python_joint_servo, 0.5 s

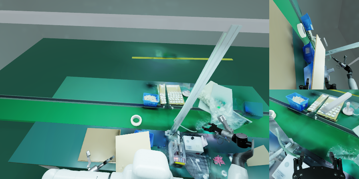R joints -2 69 25 -74 27 33 69, 459 -532 279, 68 40 -61, 50 -86 -1, 71. L joints -2 83 86 -95 -125 -17 -73, 203 265 89, 64 -77 -5, -17 -20 96, 45. Camera -56 70 1248, 68 4 -73, 7 -100 1
right.servo_j([-0.035, 1.202, 0.436, -1.295, 0.475, 0.580, 1.207])
right.gripper.move(0.071)
left.servo_j([-0.043, 1.455, 1.501, -1.659, -2.185, -0.293, -1.272])
left.gripper.move(0.045)

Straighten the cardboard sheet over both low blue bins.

left.servo_j([-0.070, 1.371, 1.482, -1.620, -2.168, -0.277, -1.267])
left.gripper.move(0.040)
